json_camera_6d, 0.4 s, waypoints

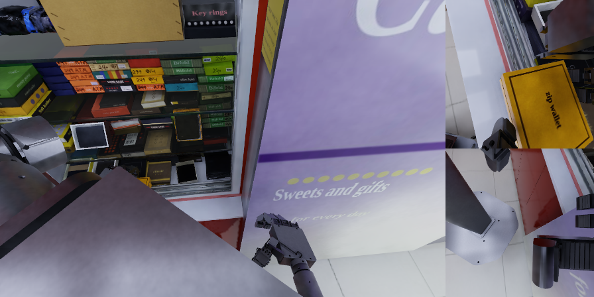R 127 317 669, -50 66 57, -46 36 -81, 122, tips -60 -29 152, -102 -168 146, -77 -187 143, -6 -90 63. L -401 179 892, 3 71 70, -30 -66 69, 98, tips -58 61 142, -88 181 129, -56 189 129, -11 105 32. Base. Head 34 49. Camera 879, 0 -66 -75
{"right": {"position": [0.127, 0.317, 0.669], "rotation": [0.737, 0.664, -0.123, -0.458, 0.357, -0.814], "gripper": 0.122, "thumb": [-0.060, -0.029, 0.152], "index": [-0.102, -0.168, 0.146], "middle": [-0.077, -0.187, 0.143], "ring": [-0.006, -0.090, 0.063]}, "left": {"position": [-0.401, 0.179, 0.892], "rotation": [-0.952, 0.230, -0.200, -0.304, -0.661, 0.686], "gripper": 0.098, "thumb": [-0.058, 0.061, 0.142], "index": [-0.088, 0.181, 0.129], "middle": [-0.056, 0.189, 0.129], "ring": [-0.011, 0.105, 0.032]}, "base": [0.000, 0.000, 0.000], "head": [0.599, 0.852]}

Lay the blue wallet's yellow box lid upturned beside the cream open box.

{"right": {"position": [0.127, 0.317, 0.669], "rotation": [0.738, 0.664, -0.123, -0.457, 0.358, -0.814], "gripper": 0.124, "thumb": [-0.060, -0.029, 0.152], "index": [-0.101, -0.167, 0.146], "middle": [-0.077, -0.187, 0.143], "ring": [-0.006, -0.090, 0.064]}, "left": {"position": [-0.395, 0.240, 0.773], "rotation": [-0.953, 0.223, -0.205, -0.302, -0.661, 0.687], "gripper": 0.089, "thumb": [-0.058, 0.061, 0.142], "index": [-0.088, 0.182, 0.129], "middle": [-0.056, 0.189, 0.129], "ring": [-0.011, 0.105, 0.032]}, "base": [0.000, 0.000, 0.001], "head": [0.597, 0.851]}
